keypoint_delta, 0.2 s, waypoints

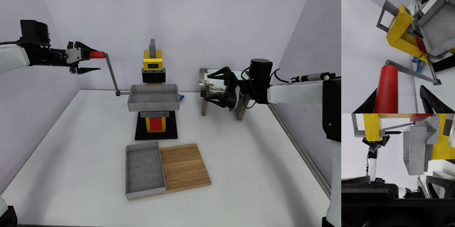R 148 349 540, -100 4 -1, 4 100 -2, 95. L -277 276 614, 84 28 47, 3 84 -54, 60. Camera 589, 1 66 75, 100 -1 0

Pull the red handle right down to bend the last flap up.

R500500499499497502501506501 L485492499501506499499486505
